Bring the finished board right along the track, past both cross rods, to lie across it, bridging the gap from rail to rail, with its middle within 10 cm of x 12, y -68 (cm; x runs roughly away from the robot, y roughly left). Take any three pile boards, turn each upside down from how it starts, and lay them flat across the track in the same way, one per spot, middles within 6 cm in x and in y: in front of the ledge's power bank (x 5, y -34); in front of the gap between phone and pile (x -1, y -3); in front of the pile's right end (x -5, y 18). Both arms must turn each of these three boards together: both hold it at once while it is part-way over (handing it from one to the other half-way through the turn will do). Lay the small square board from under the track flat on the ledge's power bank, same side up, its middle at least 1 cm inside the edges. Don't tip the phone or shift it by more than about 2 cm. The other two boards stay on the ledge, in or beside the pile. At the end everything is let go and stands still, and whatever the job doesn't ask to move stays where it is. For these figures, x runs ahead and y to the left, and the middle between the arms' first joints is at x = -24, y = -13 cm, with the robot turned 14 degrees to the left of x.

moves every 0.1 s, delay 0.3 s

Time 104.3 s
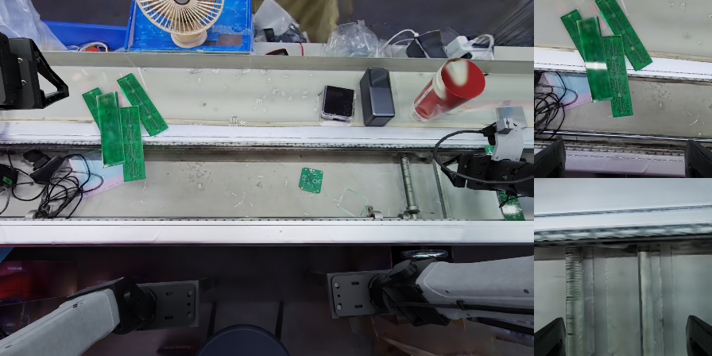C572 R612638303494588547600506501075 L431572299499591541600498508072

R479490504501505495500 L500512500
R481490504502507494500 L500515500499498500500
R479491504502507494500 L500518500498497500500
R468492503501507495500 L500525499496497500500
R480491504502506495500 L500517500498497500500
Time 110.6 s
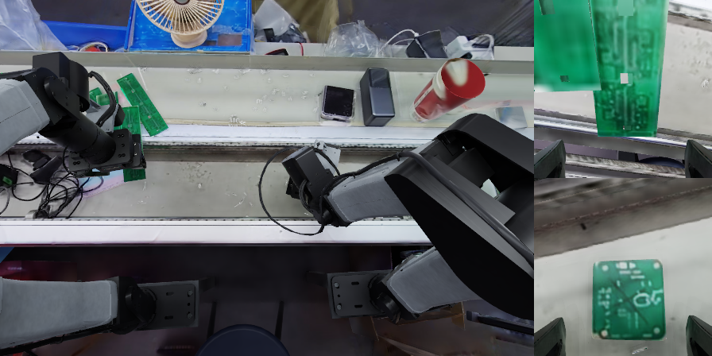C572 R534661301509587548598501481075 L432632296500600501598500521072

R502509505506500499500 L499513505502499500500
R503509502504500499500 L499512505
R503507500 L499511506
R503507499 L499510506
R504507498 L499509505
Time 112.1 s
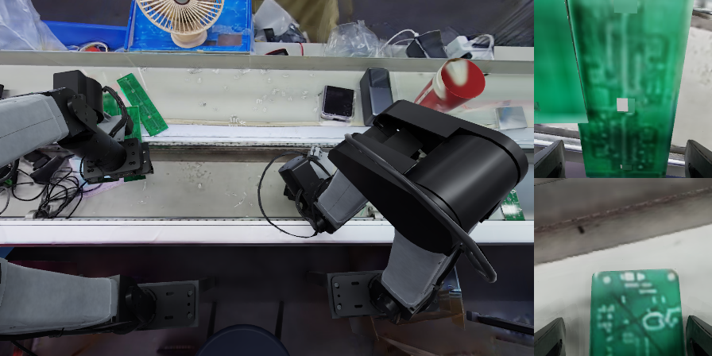C572 R534667303509583555598502481075 L432641296500600501598500522072

hold
hold
hold
hold
R500501499 L500500500500499500465
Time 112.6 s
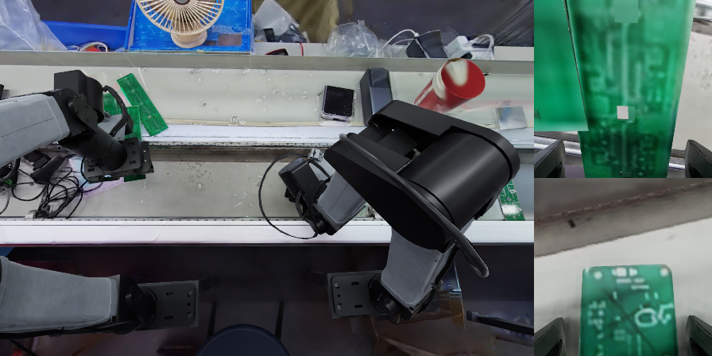C572 R535668302511583555598500480075 L432642296500600502598500522072

R500502499 L500500500500499500465
R500502499 L500500500500500500482
R500502499 L500500500500500500492
R500502498 L500500500500500500492
R500502498 L500500500500500500492
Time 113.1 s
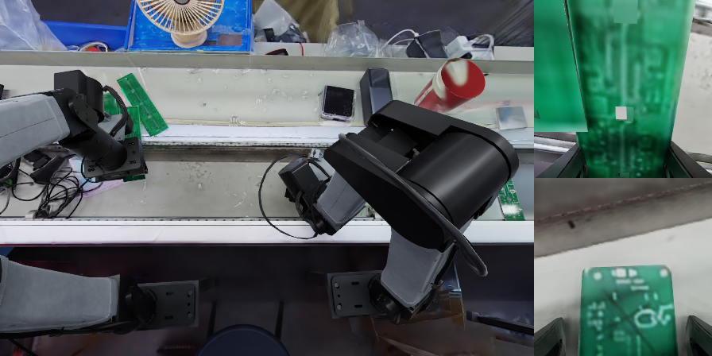C572 R535668302511583555598500480075 L432642296500600502597500523046

R500502498
R500502498
R500502498
R500502498
R500502498
R500502498
R500502498
R500502498
R500502498499500500475
R500502498499500500475
R500502498499499500487
R500503497498499500495
R501503496
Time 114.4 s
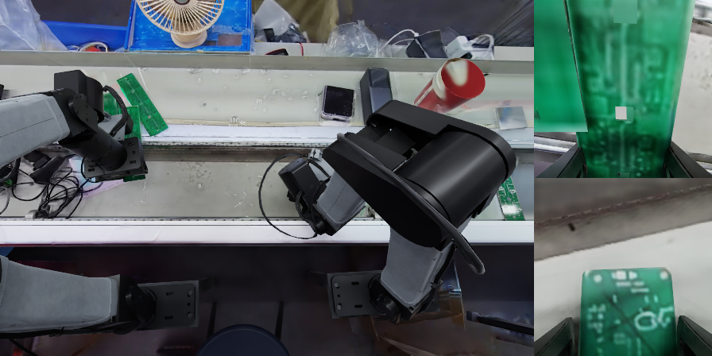C572 R535668303511582556598500480060 L432642296500600502597500523046

R501503496
R501503496
R501503496
R501502496
R501502497
R501502497
R502502497
R502502497
R502502497
R501502497
R501502495497500500500
R501502494496500500500
R501502492494500501500
R501501490492500502500
R500501486489499502500
R500502484488500503500
R500502484487500503500
R500502484487500503500
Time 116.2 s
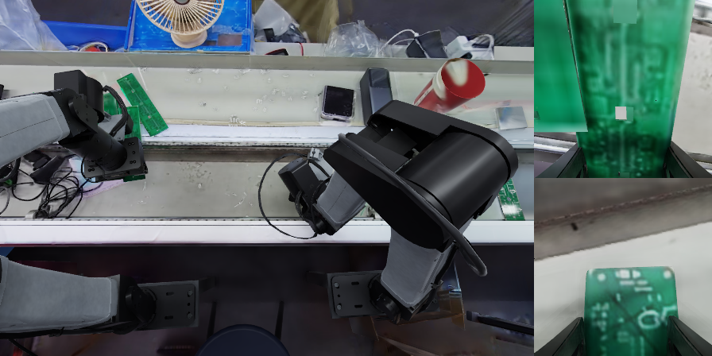C572 R535668302511583555598500481051 L432642296500600502597500523046

R500502483486500503500
R500502482485500504500
R500502481484500504500
R500502480482500504500
R500502479481500504500
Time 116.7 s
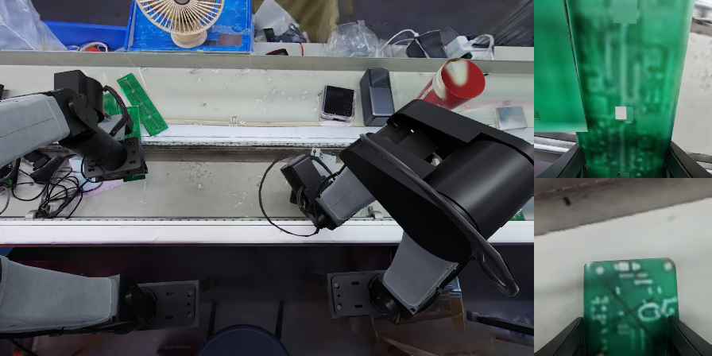C572 R535668299509589545598500482051 L432642296500600502597500523046

R500503478480500504500
R500503476480499504500
R500503474479499504500
R500503475483499504500
R500503473482499504500
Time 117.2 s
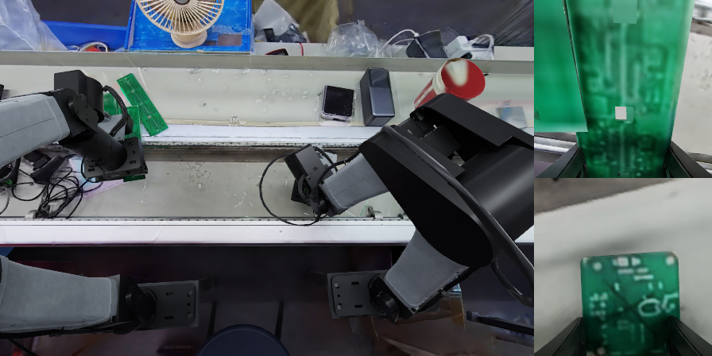C572 R535668297506595531598500480051 L432642296500600502597500523046

R501504472480499504500
R501504473481499504500
R501504474482499503500
R502504477487499502500
R502503481489500501500
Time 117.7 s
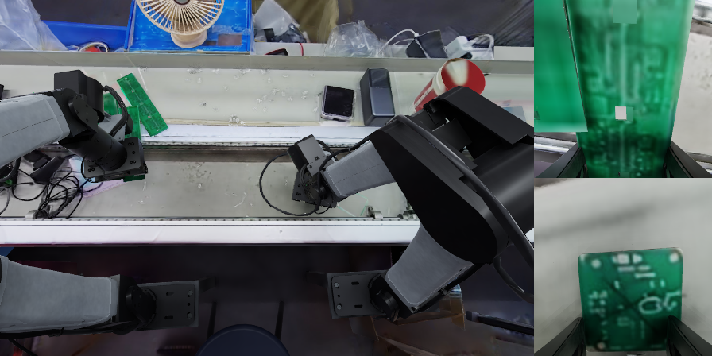C572 R534668294502598518598501481051 L432642296500600502597500523046

R503503483491500500500
R503503483492500500500
R503503486493500500500
R503503487494500500500
R503503487494500500500
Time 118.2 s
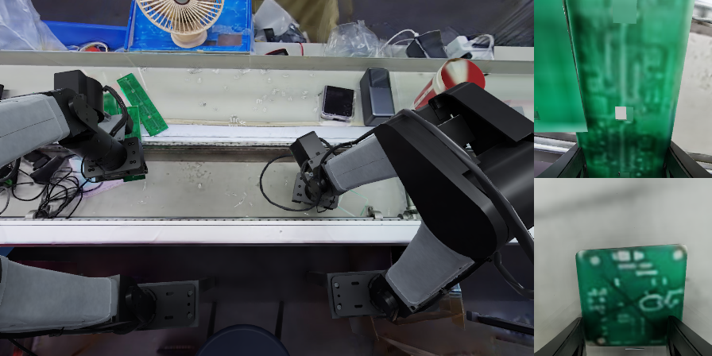C572 R534668292500600510598501481051 L432642296500600502597500523046

R503503488495500500500
R503502488495500500500
R503501488495500500500
R503500487495500500500
R503499487495501500500
R503496486495501500500
R503493486495501500500
R504492489497500499524
R503490496501500499524
R501484508509500499513
R499480516516500498500
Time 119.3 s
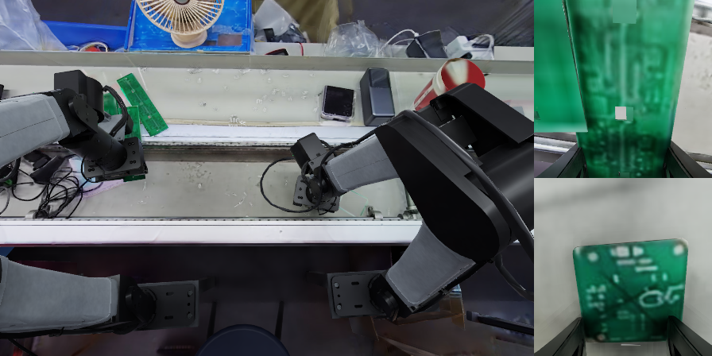C572 R534669288500600504598500482056 L432642296500600502597500523046

R498478525521500497500
R499478531524500497500
R500481532523501497500
R500482532522501497500
R498483532521501498500
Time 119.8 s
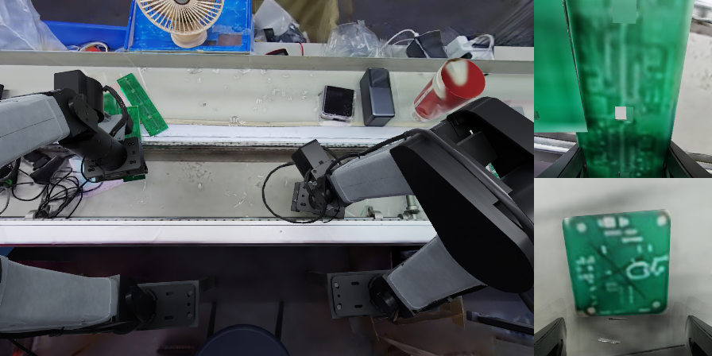C572 R536666285502600509599499484074 L432642296500600502597500523046

R497483531520502499500
R497482530519502499500
R496482530518501499500
R496482527516501500500
R496484524514502501500
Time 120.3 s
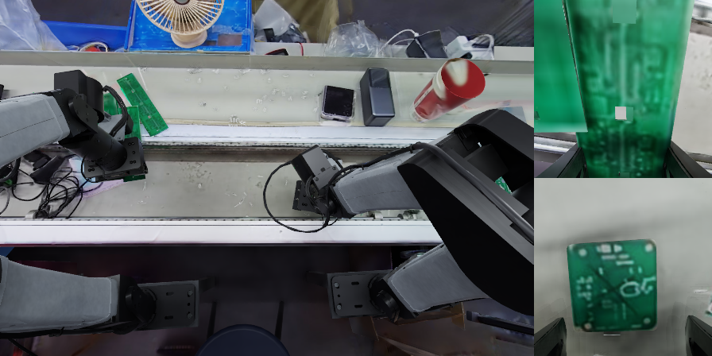C572 R537664289506597522599497485074 L432642296500600502597500523046

R496485521512502501500
R495486520511501501500
R495486519510501501500
R495486519510501501500
R496488516509501501500
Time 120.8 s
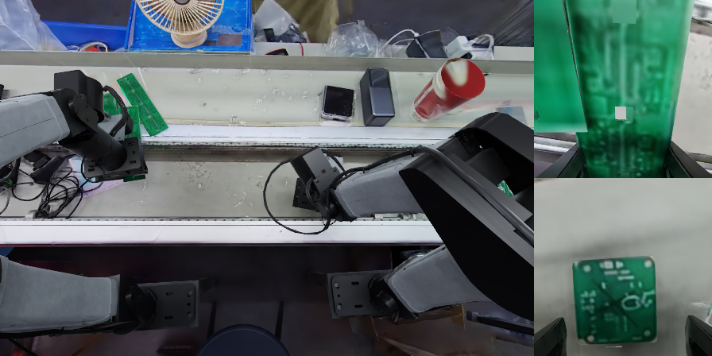C572 R537663291507596528599498485074 L432642296500600502597500523046

R497492512506501500500
R498496507503501500500
R499498503
R499499502
R498499502
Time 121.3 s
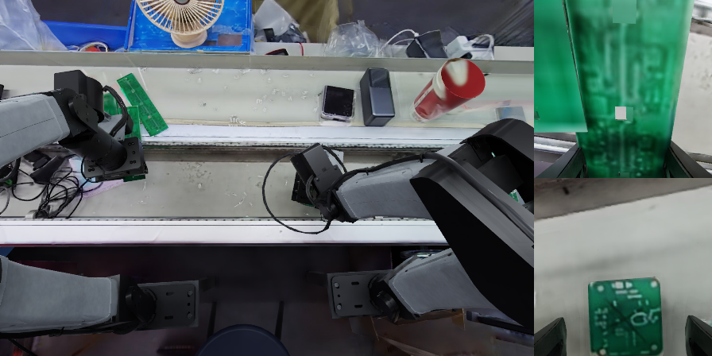C572 R536660295506593536599499484074 L432642296500600502597500523046

R498499502
R498499501
hold
hold
hold
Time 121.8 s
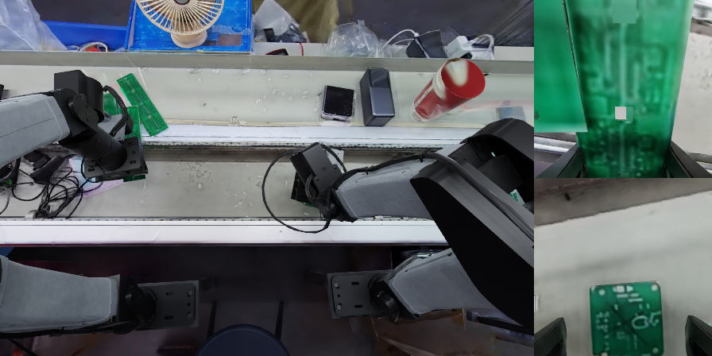C572 R536660296507593537599500483074 L432642296500600502597500523046

R501503499
R501506499499498500500
R501512498499497500500
R501516497499496500500
R503518495498495499500
R504518494498496499500
R503516495498496500500
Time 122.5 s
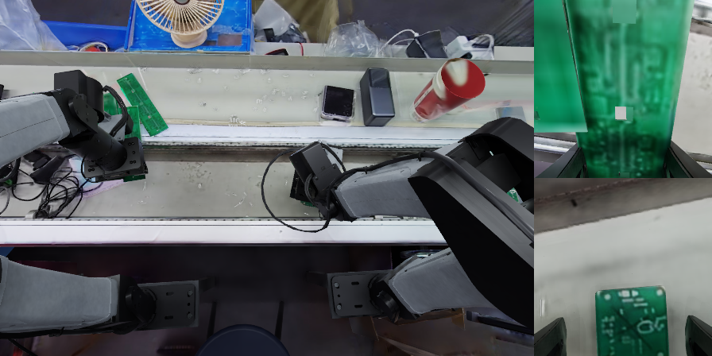C572 R535660297506592538599501484074 L432642296500600502597500523046

R502516494498497500500
R502514494498497500500
R503514494498498500500
R503514494497498500500
R504513493497498500500
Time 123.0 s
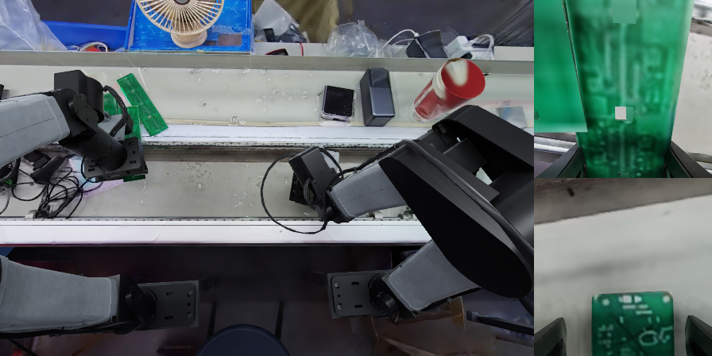C572 R535664297505592539599500487074 L432642296500600502597500523046

R504511493497498500500
R504509493497498500500
R504508492497499500500
R505509491496499499500
R505509491496499499500
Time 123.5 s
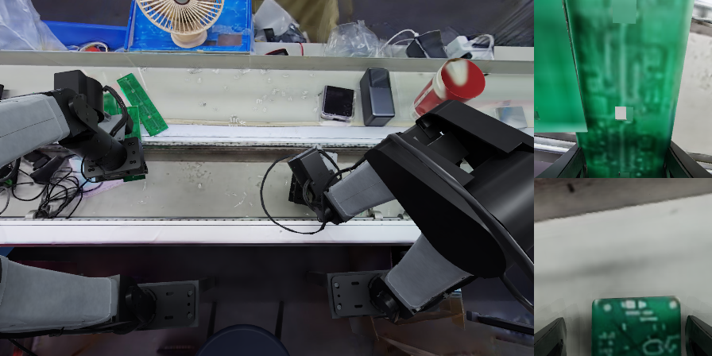C572 R535666298504592539599501488074 L432642296500600502597500523046

R505507492497499499500
R503504495
hold
hold
hold
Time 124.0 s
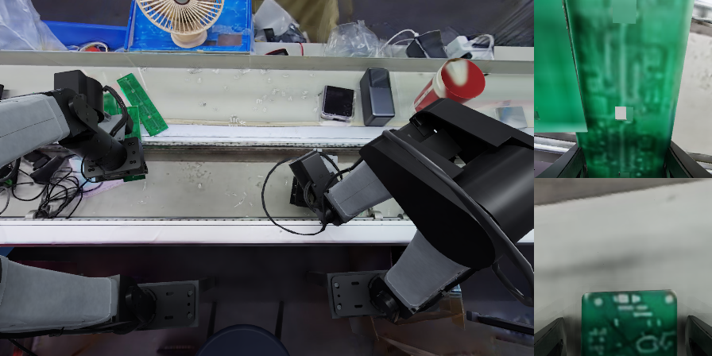C572 R536668296504593538599500489074 L432642296500600502597500523046

R500501499499500500476
R501501498499500500476
R500501498499500500487
R500501498499500500494
R500501498499500500494
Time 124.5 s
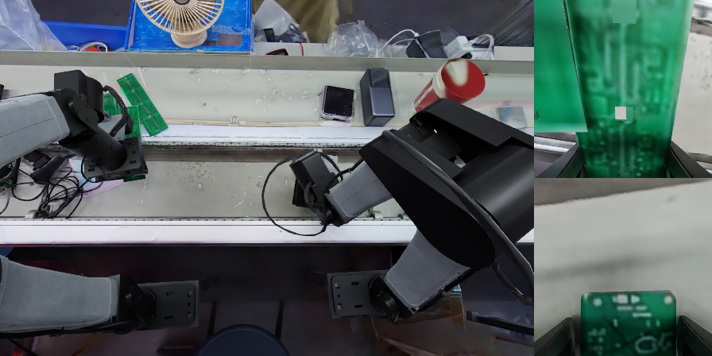C572 R536668296504592538599500489061 L432642296500600502597500523046

R500501498499500500494
R500501498499500500504
R500501498
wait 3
R501499499 L502499500
R501497499 L503499500
R501491499 L506497501
R501485499 L510495502
R500474500 L513488502500500498490
R499465504 L514481502501499496490
R499457506 L515469502501498491490
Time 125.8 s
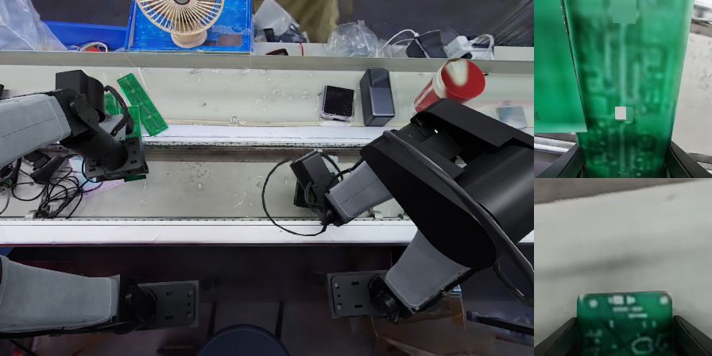C572 R536668295504593536599499489057 L432642297500600502597500523046

R499453506 L517459504503496486490
R501448507 L522452506505495481490
R503446508 L527450505506494477490
R510446512 L531453502505493474490
R516447516500499498500 L534456501505493472490
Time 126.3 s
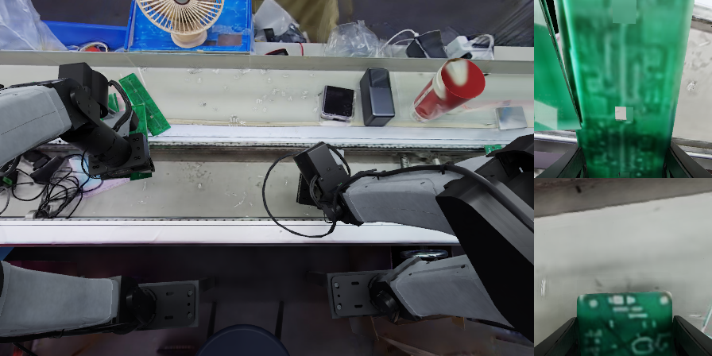C572 R536656295503593536599501490057 L438636297508600500597493524046

R521453521500498497500 L535460502505494473490
R522457524501496497500 L534463503505494474490
R519463524501495498500 L531465505505494477490
R519465527502494498500 L529465506506494479490
R519465531504494499500 L529464507507494479490
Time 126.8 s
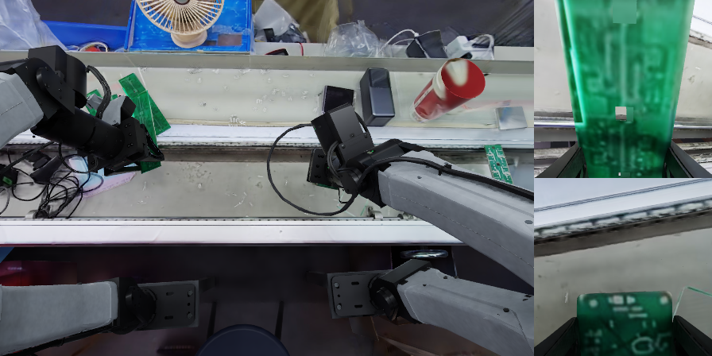C572 R540638302504593536599501487057 L448625297535594505589465530046

R519466534504494499500 L529464507507495480490
R520470536504494499500 L531465505507495479490
R521473538504493499500 L532466504506495478490
R519475535504494499500 L531468503506495479490
R521478537505494499500 L533468503506496478490
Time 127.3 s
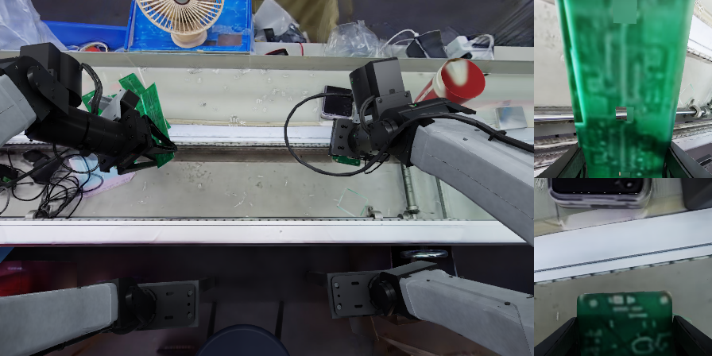C572 R549627312504594535599500488057 L457617298555583512576445534046

R521481539505493499500 L534467504506496477490
R520484536505494499500 L530469504506496479490
R521486538505494498500 L531467505507496477490
R522488540506494498500 L533464505508495476490
R519488536506495498500 L529466505508496479490
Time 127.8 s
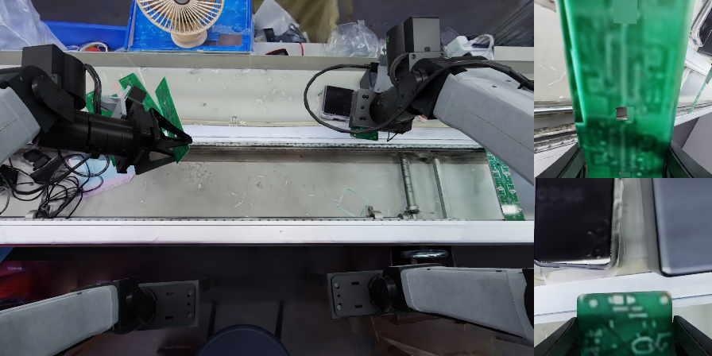C572 R558623324502594535600501491057 L468610298571569517560429538046

R519491536507495499500 L531462506508496477490
R518492537507495499500 L533459509509495474490
R514490532508496499500 L526465507508496479490
R511491527508497498500 L525462508509497479490
R507491522508497498500 L523460511510497480490
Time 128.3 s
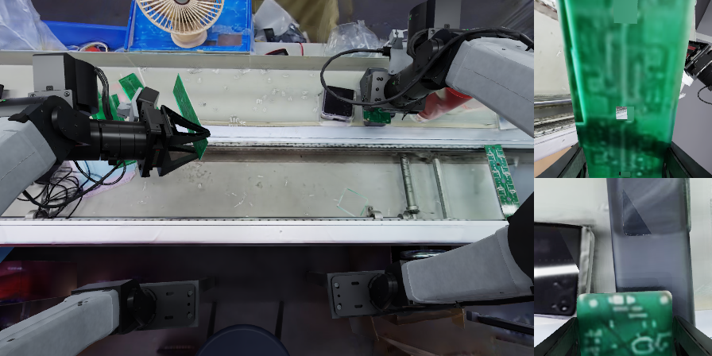C572 R565625335501594534600500495057 L478604298583551524539417540046

R506492522508497498500 L524462508510497480490
R506491521508498499500 L519465506509499484490
R505492518507499499500 L515463508511499486490
R504493515506499499500 L513464507511499488490
R503495513506499499500 L513468503511500489490
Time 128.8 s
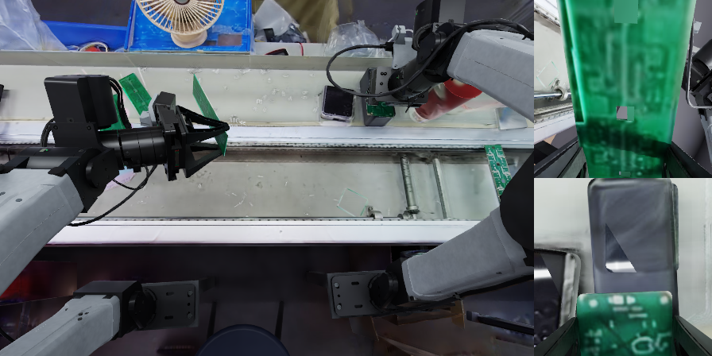C572 R568627339501594535600500498057 L488600298589533531518411542046

R503496512505499499500 L512469502511500490490
R503496511505500499500 L509470504511499491490
R503497509504500499500 L507472504511499493490
R503497508504500499500 L507474504510499494490
R503498508504500499500 L507476503510499494490
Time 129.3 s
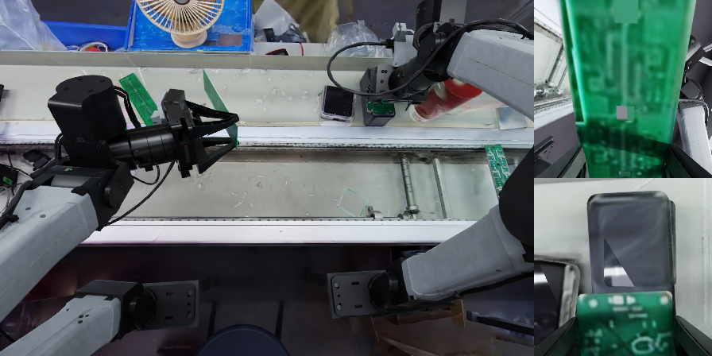C572 R569627341500593537600500498057 L492595300592521534506409541046

R503499507503500499500 L506479502509499494490
R503499507503500499500 L504482502509499496490
R503498506503500499500 L502484503508499497490
R503498506503500499500 L501486503508499498490
R503498505 L501488502508499499490
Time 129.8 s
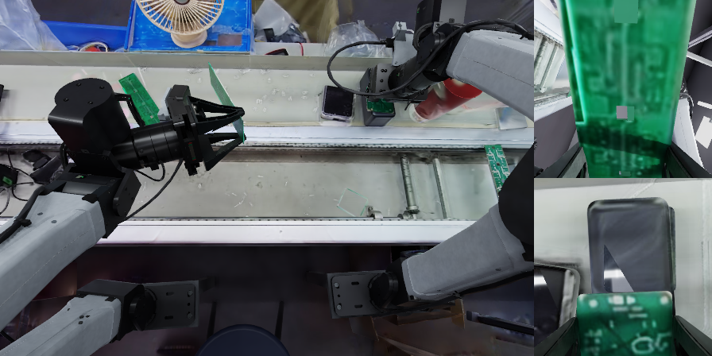C572 R569627342500593538600500498057 L495591300593514535499408538046

R503498505 L501489502508499499490
R502498505 L501490501506500499490
R502498503 L500492501505500499490
R501498502 L500495500503500500490
R501498501 L500497500
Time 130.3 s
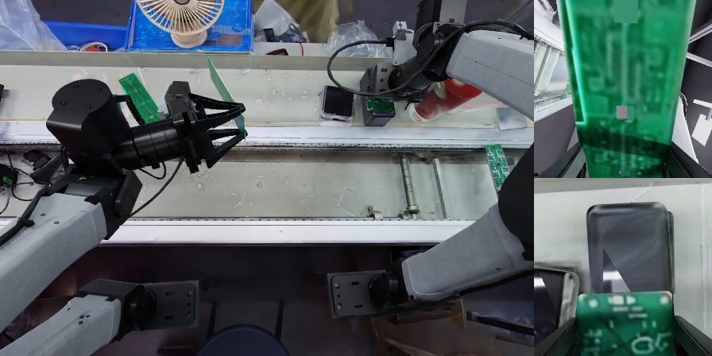C572 R569627343500592539600500498057 L495589301592511536498406535045

hold
hold
hold
hold
hold
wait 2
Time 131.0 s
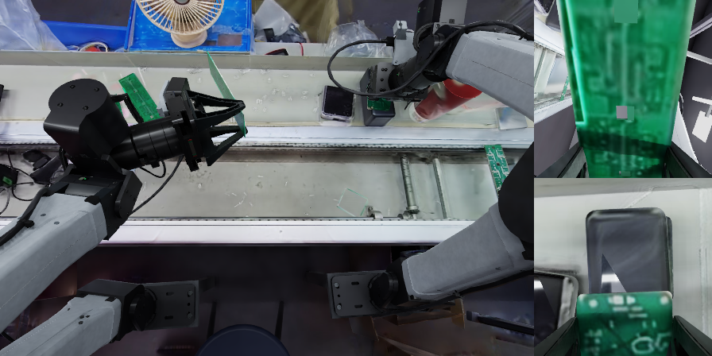C572 R569627343501592540600500498057 L495588301592510537497405532045

hold
hold
hold
hold
L500498500
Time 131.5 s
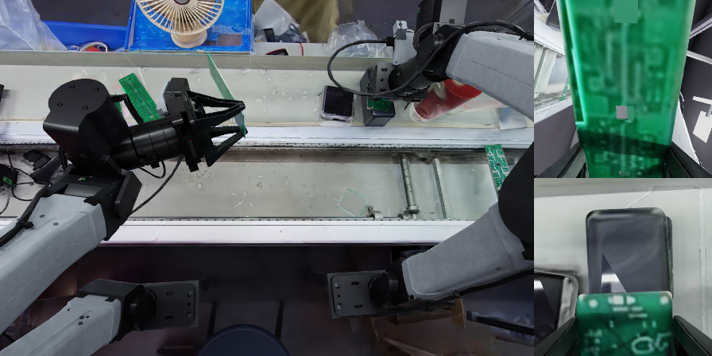C572 R569627343501592540600500498057 L495588301592510537498405532045

R500499500500500500518 L500498500
R500499500500500500518 L500498500
R500499500500500500512
hold
hold
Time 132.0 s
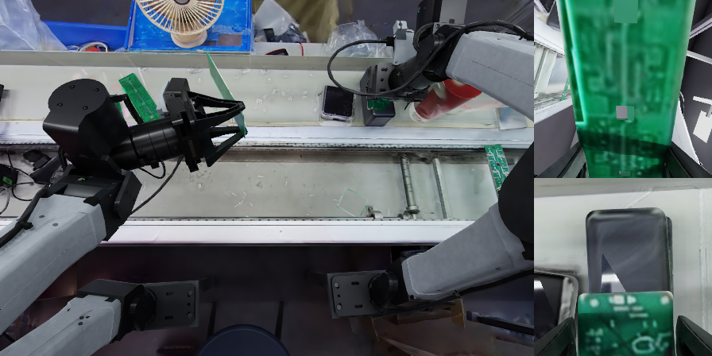C572 R569627343501592540600500498068 L495588301592510537498405532045

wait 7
R500495500
R500491500
R496483502501500502500
R493475506503501504500
R484471512507503509500
R474471514508505514500
R464478516510506520500
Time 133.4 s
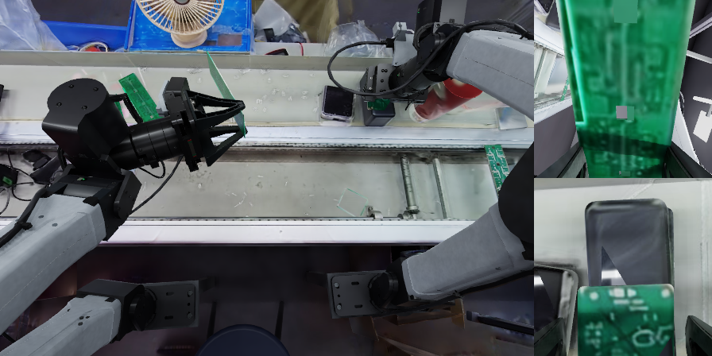C572 R569627343500593538600500498074 L495588301592510537498405532046

R456483519511507524500
R451485522512507527500
R450487522512507528500
R450486519511507529500
R450484518511506530500
